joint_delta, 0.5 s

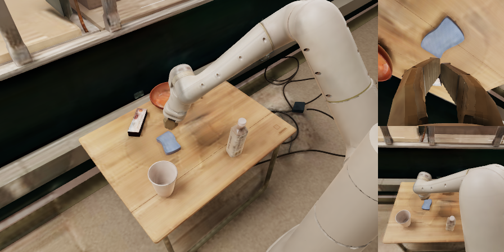R joints 14 40 41 88 -47 52 -140, 647 101 139, 32 5 -95, -55 82 -14, 49. Camera 20 542 952, 52 -45 -73, -65 -76 0

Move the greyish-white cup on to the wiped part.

R430426647691400341787502
